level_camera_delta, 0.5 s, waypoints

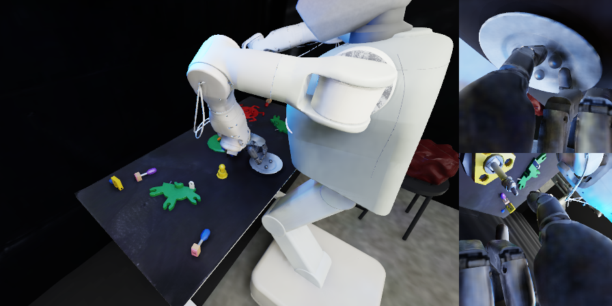R -3 350 934, -15 81 -57, 94 -6 -34, 42, tips -51 -68 202, -48 -121 203, -26 -75 100, -5 -78 93, 13 -85 83. L 137 604 720, 26 96 -9, 37 -1 93, 26, tips -43 78 196, -43 113 196, -25 77 99, -4 79 94, 15 84 84. Camera 622, 0 62 79, 100 0 0

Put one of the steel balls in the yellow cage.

R500500500500500500502t500500500i500501500m500500500l500500500 L500503500500500500474t503506497i502493497
